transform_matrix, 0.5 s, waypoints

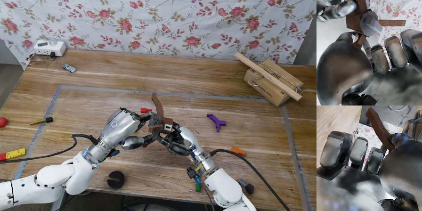R 451 -4 187, 11 91 40, -96 -1 30, 12, tips 34 -148 240, 32 -169 241, 29 -143 144, 51 -138 138, 63 -148 117. L 438 -14 244, 37 -81 -45, 72 -6 69, 11, tips -38 159 225, -39 180 226, -14 157 133, 6 159 130, 23 168 117. Camera 36 -36 891, 60 4 -80, 6 -100 0
right matrix: -0.274 -0.955 0.111 0.451 0.416 -0.013 0.909 -0.004 -0.867 0.296 0.401 0.187; gripper: 0.012; thumb: 0.034 -0.148 0.240; index: 0.032 -0.169 0.241; middle: 0.029 -0.143 0.144; ring: 0.051 -0.138 0.138; little: 0.063 -0.148 0.117
left matrix: 0.588 0.718 0.372 0.438 0.584 -0.059 -0.809 -0.014 -0.559 0.693 -0.455 0.244; gripper: 0.011; thumb: -0.038 0.159 0.225; index: -0.039 0.180 0.226; middle: -0.014 0.157 0.133; ring: 0.006 0.159 0.130; little: 0.023 0.168 0.117

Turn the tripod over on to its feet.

right matrix: -0.274 -0.955 0.111 0.450 0.416 -0.013 0.909 -0.003 -0.867 0.296 0.401 0.188; gripper: 0.000
left matrix: 0.588 0.718 0.373 0.438 0.585 -0.059 -0.809 -0.013 -0.559 0.694 -0.454 0.244; gripper: 0.032; thumb: -0.043 0.151 0.229; index: -0.041 0.187 0.229
